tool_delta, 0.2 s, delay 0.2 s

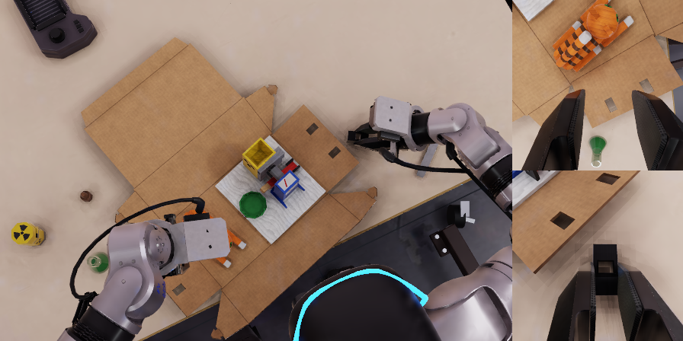R 174 897 257, -74 67 7, 12 3 99, 17. L -107 800 64, 17 98 7, 16 4 -99, 36. Camera 918, 0 98 22, 100 0 0

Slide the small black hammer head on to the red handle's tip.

R556456456498508503483 L500500500500500500501
